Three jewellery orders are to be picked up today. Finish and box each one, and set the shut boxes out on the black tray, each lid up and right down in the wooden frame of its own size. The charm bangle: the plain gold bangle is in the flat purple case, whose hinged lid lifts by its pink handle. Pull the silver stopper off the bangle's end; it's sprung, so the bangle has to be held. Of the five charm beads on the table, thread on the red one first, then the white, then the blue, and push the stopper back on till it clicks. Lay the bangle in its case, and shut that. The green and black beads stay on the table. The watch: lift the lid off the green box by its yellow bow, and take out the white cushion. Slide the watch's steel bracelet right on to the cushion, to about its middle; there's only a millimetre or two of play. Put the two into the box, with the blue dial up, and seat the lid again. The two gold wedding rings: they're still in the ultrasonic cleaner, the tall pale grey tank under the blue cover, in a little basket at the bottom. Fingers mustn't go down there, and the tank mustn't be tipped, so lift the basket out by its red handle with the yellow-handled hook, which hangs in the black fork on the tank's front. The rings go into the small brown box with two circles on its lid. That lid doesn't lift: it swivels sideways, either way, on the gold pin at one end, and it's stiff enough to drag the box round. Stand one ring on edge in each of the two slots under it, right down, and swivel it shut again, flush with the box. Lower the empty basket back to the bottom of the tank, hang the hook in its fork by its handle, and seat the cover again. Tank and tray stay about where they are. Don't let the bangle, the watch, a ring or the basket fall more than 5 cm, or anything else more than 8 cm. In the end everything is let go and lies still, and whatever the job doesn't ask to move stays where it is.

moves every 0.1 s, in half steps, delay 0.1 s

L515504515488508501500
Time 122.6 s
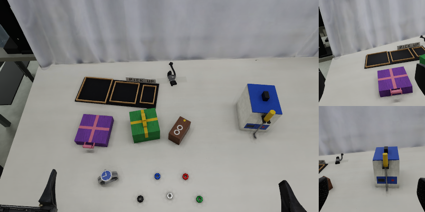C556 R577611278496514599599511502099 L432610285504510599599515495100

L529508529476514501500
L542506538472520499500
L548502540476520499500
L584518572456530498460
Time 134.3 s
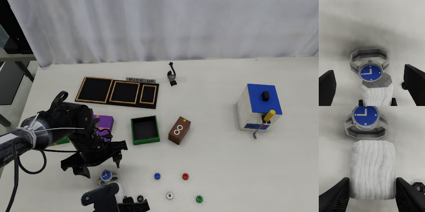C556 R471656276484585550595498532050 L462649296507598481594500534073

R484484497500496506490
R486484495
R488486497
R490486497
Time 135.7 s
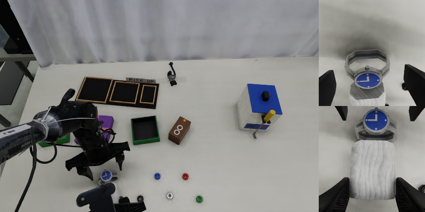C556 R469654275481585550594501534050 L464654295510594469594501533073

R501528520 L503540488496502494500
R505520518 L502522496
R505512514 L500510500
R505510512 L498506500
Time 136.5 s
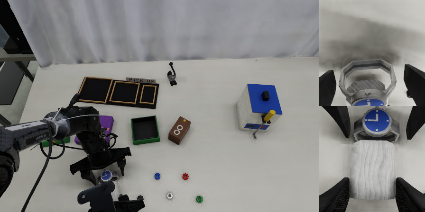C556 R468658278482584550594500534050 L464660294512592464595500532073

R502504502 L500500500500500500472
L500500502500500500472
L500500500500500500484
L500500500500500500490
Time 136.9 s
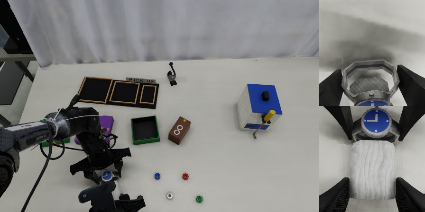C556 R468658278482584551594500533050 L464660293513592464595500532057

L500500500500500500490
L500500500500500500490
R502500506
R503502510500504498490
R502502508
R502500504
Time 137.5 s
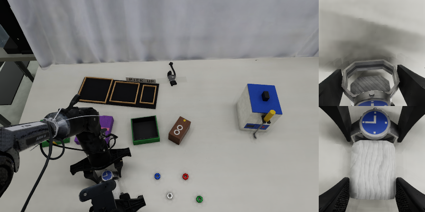C556 R468658279482584551594500533050 L464661293513592464595500532057

R500500508
R499498514
R497498520
R497498522
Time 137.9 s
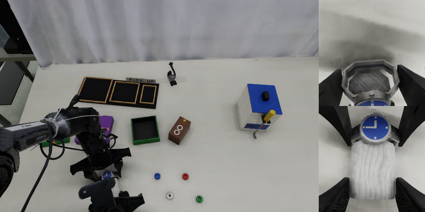C556 R468658280482584551595500532050 L464661293513592464595500532057

R499500514
R500498506
hold
hold
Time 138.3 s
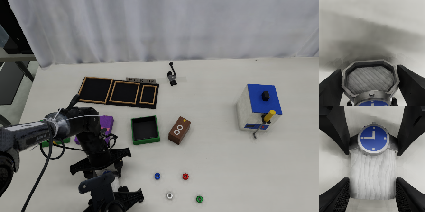C556 R467658283483584551595500532050 L464661293513592464595500532057

hold
R497498512
R493498526
R490498539
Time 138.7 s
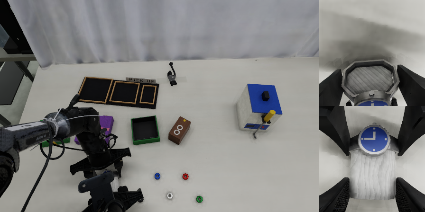C556 R467658284483584551595500532050 L464661293513592464595500532057

R488498543
R493500528
R497500512
hold
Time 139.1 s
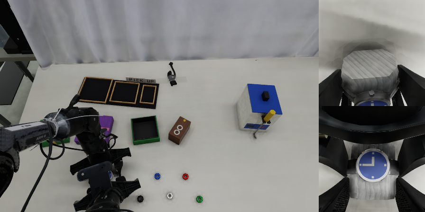C556 R465658289483584551595500532050 L464661293513592464595500532057

hold
hold
L500500500500500500518
L498498500500500500518
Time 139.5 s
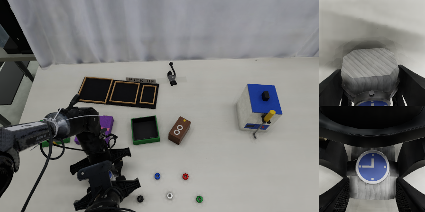C556 R465658290483584551595500532050 L464661293513592464595500532061

L493476512502498502512
L487452525504498504500
R502474492500498500490 L450442541522514507500
R503450486500496500490 L414440550541528510500
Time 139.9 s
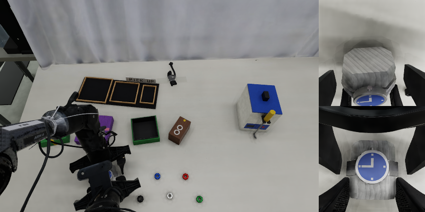C556 R465658290484585551595500532050 L464658295513593465595499533073

R538440458500488502490 L381454568553536511472
R573438430498482504490 L364468581559536509472
R611452474500496500490 L354476592559524513468
R622466532502510500490 L359474601563514513482
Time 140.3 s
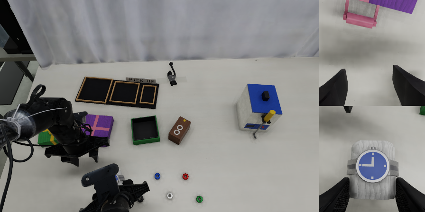C556 R474650283482585549593498536050 L446651305506599489598496517043

R607470595502520502490 L363468605563502517491
R595470633500522504490 L365466607565496519500
R568466653500516508490 L383468594557492517500
R548466656501510510490 L400468579547492514500
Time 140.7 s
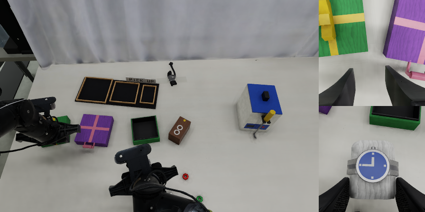C556 R493646301489586550597498525050 L422648323498597525598498518030

R518470661505506512490 L439476551528496509500
R500484662507504510490 L469484528516500507500
R472514626504502502490 L489488515508500504500
R450534589502502498490 L495490510
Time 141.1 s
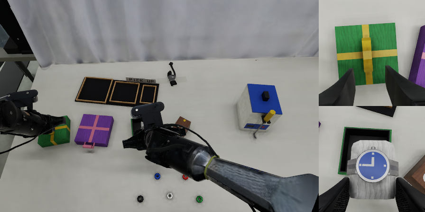C556 R495643324488585552598502520050 L415646328494594535598499520030

R460530542 L496492508
R477516513 L496492508
R490500501 L496492508
R490492501 L496494506
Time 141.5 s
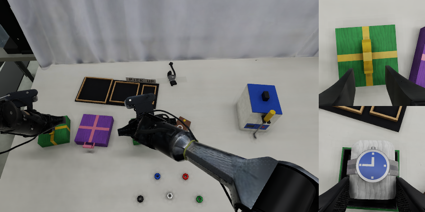C556 R491648332491585552598499518050 L414646329494593535598499520030

R490492499 L498494504
R492494498 L498494504
R492494498 L498496502
R494494500 L500496502
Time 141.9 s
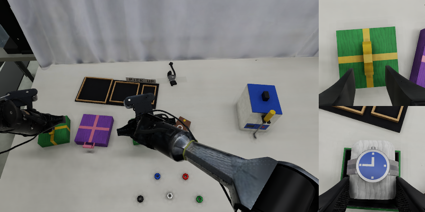C556 R490648332490585552598500519050 L414646329493593536598499520030

R496496500
R498496500
hold
hold
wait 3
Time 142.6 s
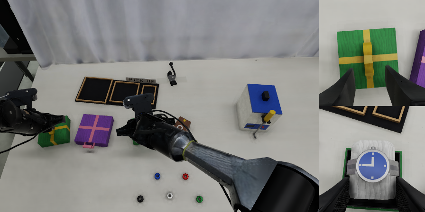C556 R490648332490585552598500519050 L414645329493593537598499520030

hold
hold
hold
hold
hold
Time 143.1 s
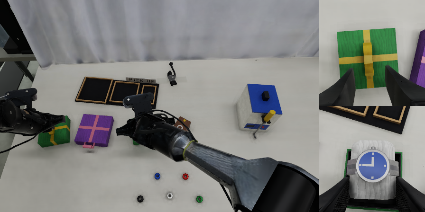C556 R490647332489585552598500519050 L414645329493593537598499520030

hold
R502502492500506500490
R501502484500510500490
R501514486500510500490
R504528494500506498490
R508542500
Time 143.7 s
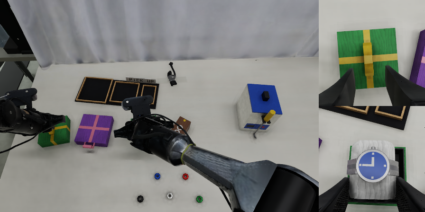C556 R489647330490584553599502516050 L414645329493593537598499520030

R506556504
R506558504
R506554502
R506538502
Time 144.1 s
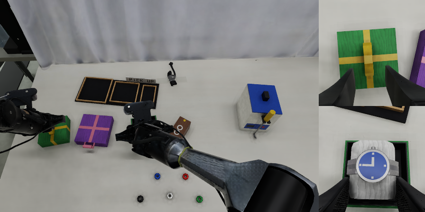C556 R489654330490584553599502515050 L414645329493593537598499520030

R506524502
R504514502
R506512502
R506514502
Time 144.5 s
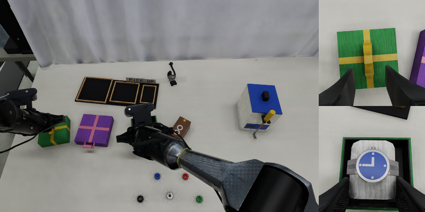C556 R489656330490584553599502515050 L414645329493593537598499520030

R506514502
R506512502
R504508502
R502504500
hold
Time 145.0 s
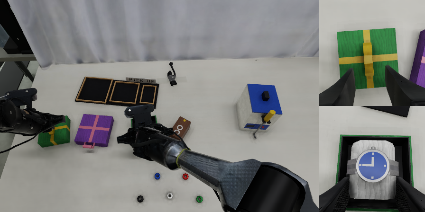C556 R489657330491584553599501515050 L414645329493593537598499520030

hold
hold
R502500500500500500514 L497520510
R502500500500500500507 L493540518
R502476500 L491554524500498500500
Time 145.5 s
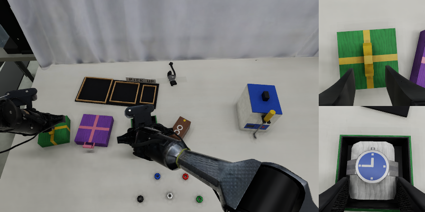C556 R489657330491584553599501515059 L414647330493593537598499520030

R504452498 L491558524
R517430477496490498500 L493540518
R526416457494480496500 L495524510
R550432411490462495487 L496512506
